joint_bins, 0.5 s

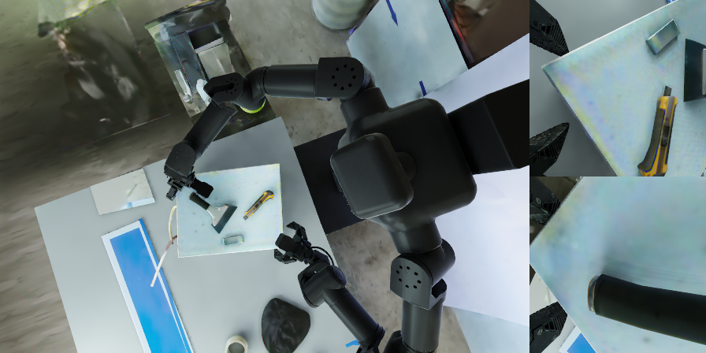R joints -62 -30 79 -56 33 -7 54, 598 -216 150, 28 3 -96, 74 64 23, 94. L joints -37 64 -76 -132 69 45 30, 289 119 163, 34 -35 -87, -76 -65 -4, 95. Camera 298 -33 1345, -3 -8 -100, -94 35 0

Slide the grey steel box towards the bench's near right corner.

125 127 131 127 131 116 125 253 143 111 141 123 163 143 178 252
